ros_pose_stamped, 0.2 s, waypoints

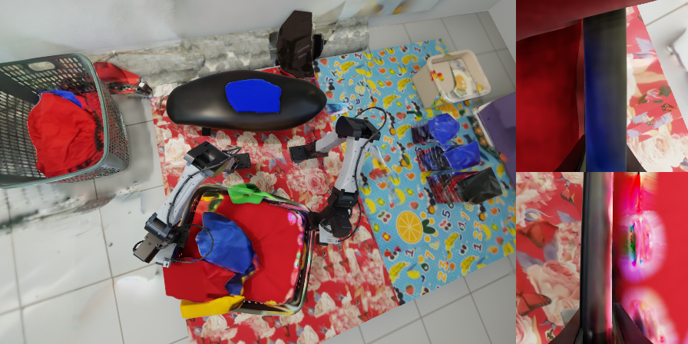R -374 -85 325, -47 30 -83, 31 94 17, 16. L -310 464 321, -35 0 -94, 34 93 -12, 16. Camera -214 241 1160, 15 -16 -98, -17 -98 13
right_pose: {position: {x: -0.3735, y: -0.0854, z: 0.3247}, orientation: {x: -0.127, y: -0.949, z: -0.124, w: 0.262}}
right_gripper: {position: 0.0160}
left_pose: {position: {x: -0.3098, y: 0.4636, z: 0.3210}, orientation: {x: -0.181, y: -0.968, z: 0.031, w: 0.174}}
left_gripper: {position: 0.0162}

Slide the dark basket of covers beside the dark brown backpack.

right_pose: {position: {x: -0.3523, y: -0.1050, z: 0.3368}, orientation: {x: -0.118, y: -0.948, z: -0.111, w: 0.274}}
right_gripper: {position: 0.0000}
left_pose: {position: {x: -0.3252, y: 0.4381, z: 0.3269}, orientation: {x: -0.161, y: -0.970, z: 0.047, w: 0.175}}
left_gripper: {position: 0.0000}
